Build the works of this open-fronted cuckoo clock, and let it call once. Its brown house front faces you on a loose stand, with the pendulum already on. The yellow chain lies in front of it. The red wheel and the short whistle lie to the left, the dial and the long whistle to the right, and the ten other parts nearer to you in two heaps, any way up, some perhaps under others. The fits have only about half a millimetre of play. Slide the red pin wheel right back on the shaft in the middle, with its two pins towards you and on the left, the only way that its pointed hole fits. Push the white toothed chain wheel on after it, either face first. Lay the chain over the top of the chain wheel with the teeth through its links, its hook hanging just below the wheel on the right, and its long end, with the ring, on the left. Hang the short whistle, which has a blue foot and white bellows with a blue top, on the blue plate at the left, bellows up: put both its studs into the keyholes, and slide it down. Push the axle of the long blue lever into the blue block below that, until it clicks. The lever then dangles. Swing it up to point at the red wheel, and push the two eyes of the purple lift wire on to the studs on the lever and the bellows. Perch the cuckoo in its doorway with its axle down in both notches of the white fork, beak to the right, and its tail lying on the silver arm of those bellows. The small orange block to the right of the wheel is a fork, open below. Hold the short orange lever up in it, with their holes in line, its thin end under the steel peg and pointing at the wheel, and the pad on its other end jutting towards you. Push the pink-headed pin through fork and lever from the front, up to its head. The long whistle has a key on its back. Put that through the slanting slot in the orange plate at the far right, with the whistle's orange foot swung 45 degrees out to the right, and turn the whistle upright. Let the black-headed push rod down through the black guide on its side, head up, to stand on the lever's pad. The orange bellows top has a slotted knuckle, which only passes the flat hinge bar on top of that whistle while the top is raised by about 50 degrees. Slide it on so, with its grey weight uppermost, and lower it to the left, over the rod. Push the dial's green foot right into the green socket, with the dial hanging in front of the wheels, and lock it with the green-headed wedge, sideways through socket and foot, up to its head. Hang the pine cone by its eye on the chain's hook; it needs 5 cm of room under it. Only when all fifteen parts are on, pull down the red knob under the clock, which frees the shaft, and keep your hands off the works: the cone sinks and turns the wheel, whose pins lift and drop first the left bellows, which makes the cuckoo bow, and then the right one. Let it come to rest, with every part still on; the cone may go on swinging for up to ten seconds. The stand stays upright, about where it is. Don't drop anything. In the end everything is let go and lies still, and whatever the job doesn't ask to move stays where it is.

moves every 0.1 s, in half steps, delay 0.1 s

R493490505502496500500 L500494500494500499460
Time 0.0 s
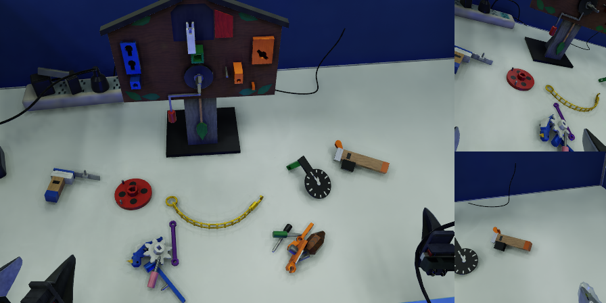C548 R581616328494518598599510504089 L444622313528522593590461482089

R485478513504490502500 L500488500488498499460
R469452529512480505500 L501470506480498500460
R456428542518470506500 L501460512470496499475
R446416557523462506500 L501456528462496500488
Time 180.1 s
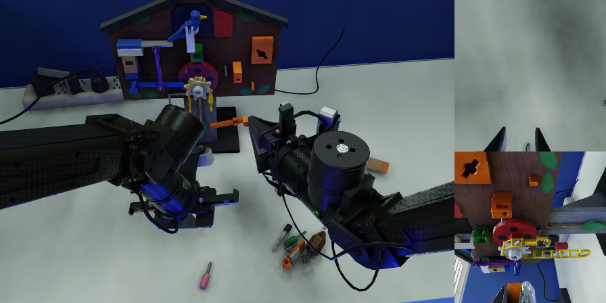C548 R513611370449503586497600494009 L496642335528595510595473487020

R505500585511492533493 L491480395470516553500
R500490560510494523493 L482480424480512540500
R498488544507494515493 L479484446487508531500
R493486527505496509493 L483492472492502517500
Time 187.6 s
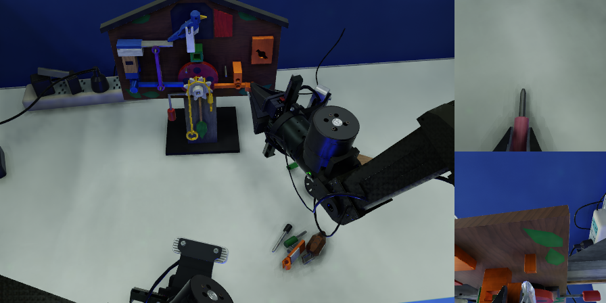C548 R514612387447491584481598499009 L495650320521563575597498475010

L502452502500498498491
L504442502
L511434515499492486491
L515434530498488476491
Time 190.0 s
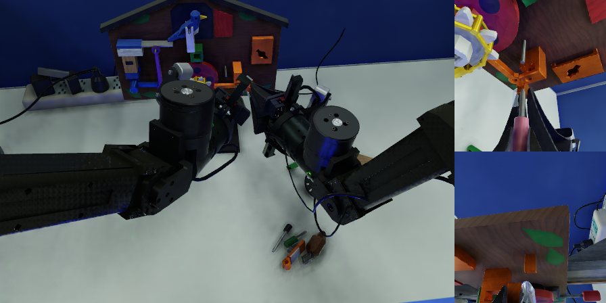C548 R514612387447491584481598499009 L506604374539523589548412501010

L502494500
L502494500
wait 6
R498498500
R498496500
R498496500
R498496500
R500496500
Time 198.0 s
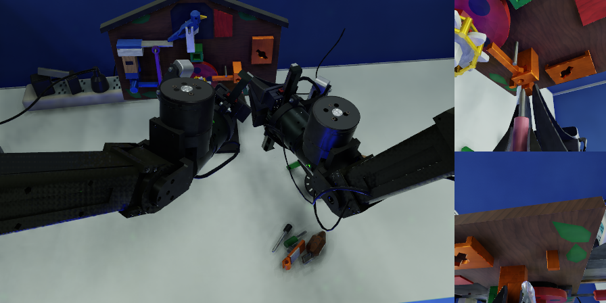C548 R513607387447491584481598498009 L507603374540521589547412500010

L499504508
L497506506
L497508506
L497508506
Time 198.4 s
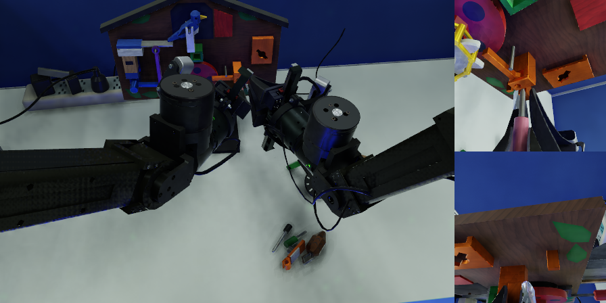C548 R513607387447491584481598498009 L507602376540521589547412500010

L500508504
L500508504
L498508502
L498508502
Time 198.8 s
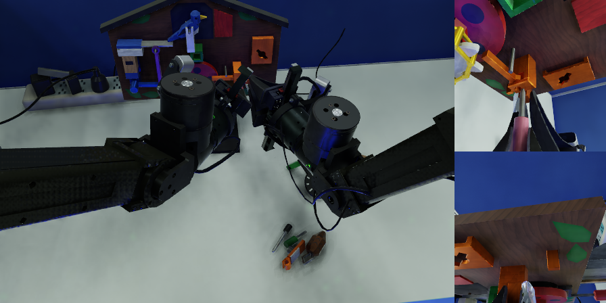C548 R513607387447491584481598498009 L507602376540521589547412500010

L498508502
L498506502
L500504502
hold
hold
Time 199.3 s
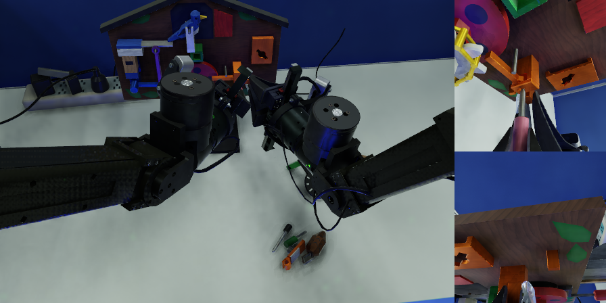C548 R513607387447491584481598498009 L507603376539522589547412501010

L500502502
hold
hold
L500500502
hold
L498500502
hold
L500498502
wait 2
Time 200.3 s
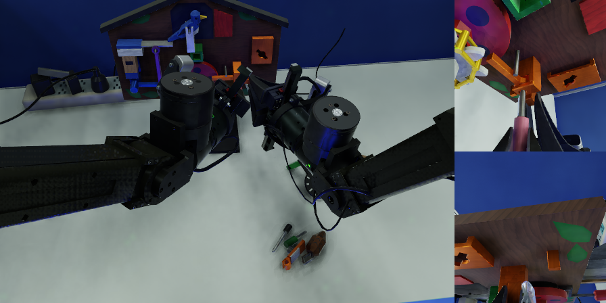C548 R513607387447491584481598498009 L506603377539522589547412501010

L502500502
hold
L500500502
hold
hold
hold
hold
hold
R502500500
R502500502
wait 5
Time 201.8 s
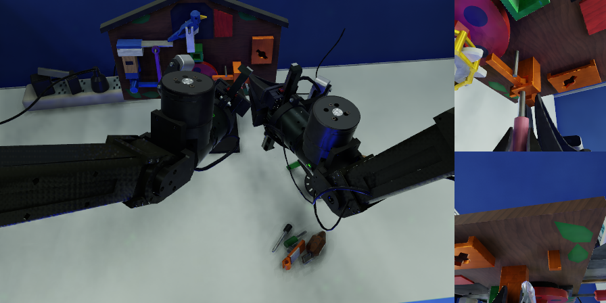C548 R513607387447491584481598499009 L507603377539522589547412501010

hold
R502502502
hold
hold
hold
hold
R502502502498502500493
hold
R502504502
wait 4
L500500502
hold
L500500504
L499500506
L499500506
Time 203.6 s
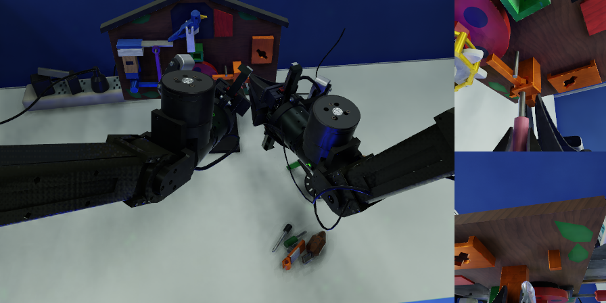C548 R513607387447491585481598498009 L507603378539522589547412501010

L499500506
L499500506
L500500504
L500500502
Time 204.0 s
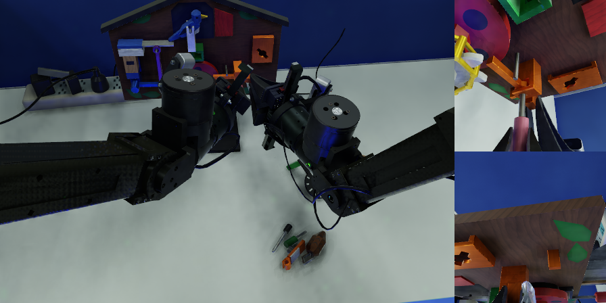C548 R513607387448491585481598498009 L507603379540522589547412501010

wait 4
L500500502
L502500502500498500491
hold
L500500502
hold
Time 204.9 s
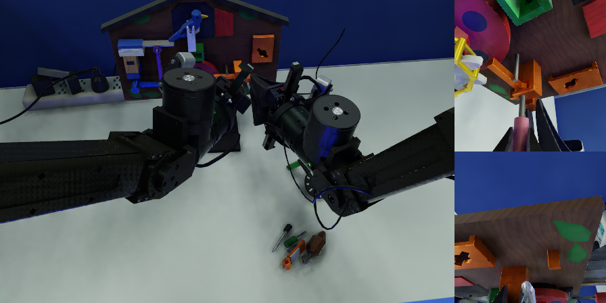C548 R514607388448491585481598498009 L507603379539522589548412501010

L502500502
L500500502
hold
hold
L498500502
hold
L500500502
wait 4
L500500502500500500507
hold
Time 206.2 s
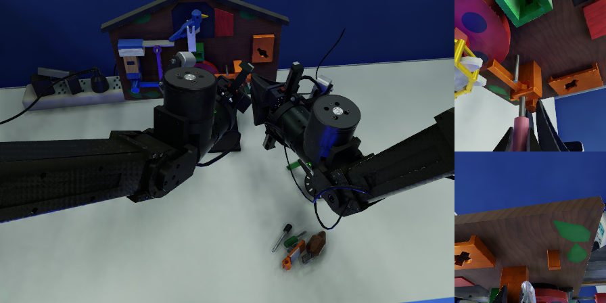C548 R514607388448491585481598498009 L507603380539522589547412501010

L502500502
L502500504
L500500504
L500500504
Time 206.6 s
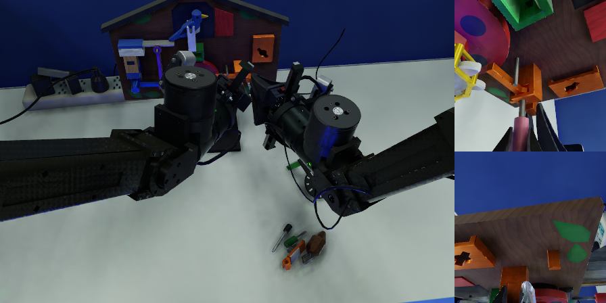C548 R514607388448491585481598498009 L507603380539522589547412501010

L499500506
L499500506
L500500504
L500500504
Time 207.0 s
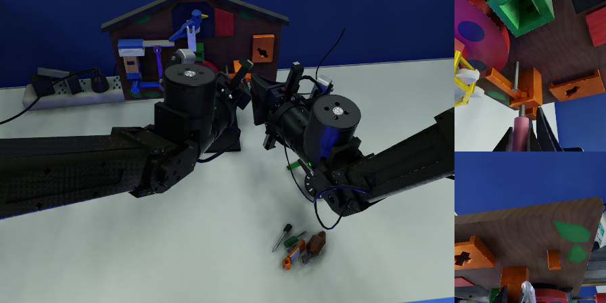C548 R514607388448491585481598498009 L507603382539522589547412501010

L499500506
L499500506
L500500504500498500500
L500500504
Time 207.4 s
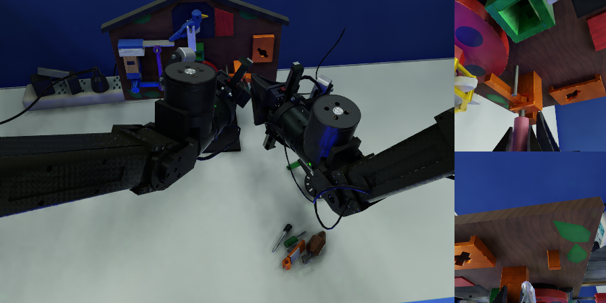C548 R514607388448491585481598498009 L507603383539522590547412501010

L499500506
L499500506
L499500506
L500500504
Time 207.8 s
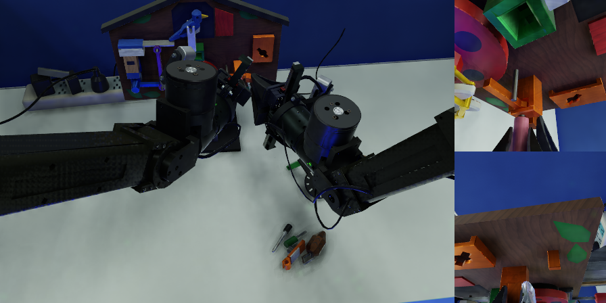C548 R514607388448491585481598498009 L507603384538522590547412502010

L500500504
hold
hold
hold
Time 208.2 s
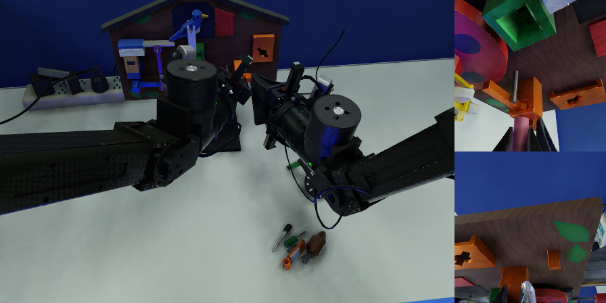C548 R514607388448491585481598498009 L507603384538522590547412502010

hold
hold
R500500500500500500514 L500500500500500500514
R500500502500500500507 L500500500500500500508
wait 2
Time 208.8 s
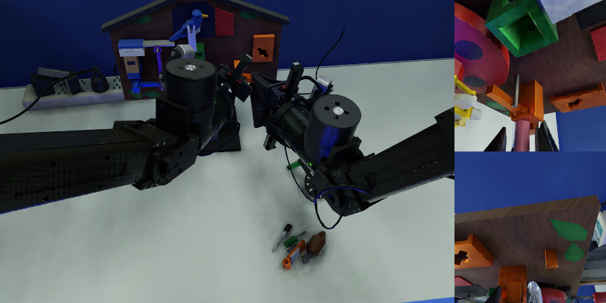C548 R514608388448492585481598498016 L506603385538522590547412502019

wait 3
R502498498 L498498496
R505500494 L497498494
R514502485 L492496481
R519502476 L487488471
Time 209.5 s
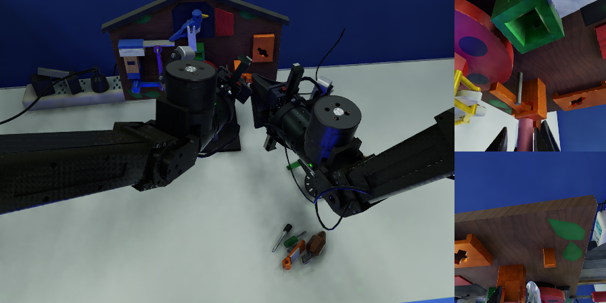C548 R514608387448492585481598498016 L506604383538523590547412502019

R525508476501506490500 L468488461507502507500
R528514483502508480500 L448490455513502513500
R530524501504512462500 L422492454524504523500
R533536515501516450500 L404492454533508529500
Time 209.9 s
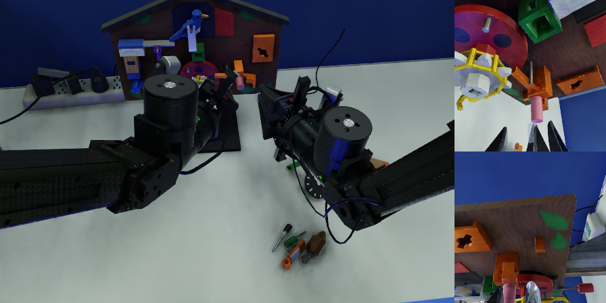C548 R518611383450497586493600500016 L497603374538520590554416496019

R536548524500518438500 L390496453538508538500
R535548528501516432500 L388494452542510540500
R538546526499514430500 L388494451544512543500
R540546522497510429500 L391496449546514545500
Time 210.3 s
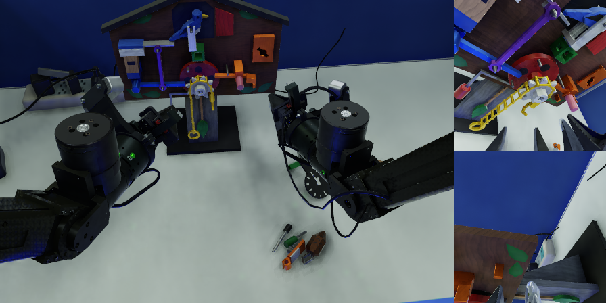C548 R524619387460515590533594498016 L475605364539508592571434475019

R543546516495506429500 L391496449546512545500
R545544513495504429500 L393496449546512545500
R545540509493502429500 L395494447546514543500
R546538507491500429500 L397494445546514545500
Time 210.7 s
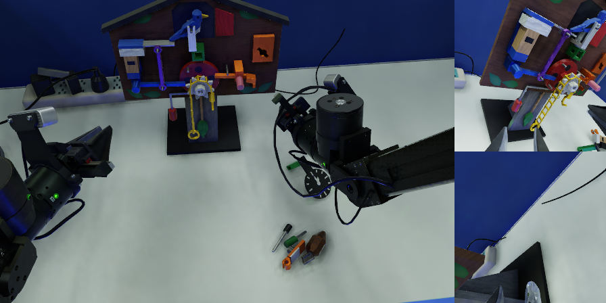C548 R531626390472533590570571495016 L452606355545495589582463457019

R548536503489496429500 L411498447540514542500
R550534499487494428500 L423502448534512538500
R553532495487490430500 L448504461525510529500
R553528491485488432500 L469504471518508520500
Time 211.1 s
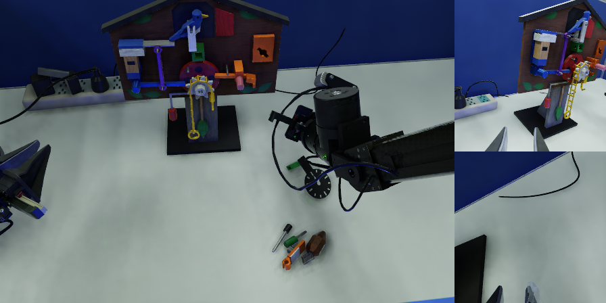C548 R538632390486549586594534496016 L435606346552487584584493447019

R554526487483486432500 L486504482509504511500
R554522485481484434500 L497502492
R554520481479482434500 L500504496
R554518479476482435500 L500506498
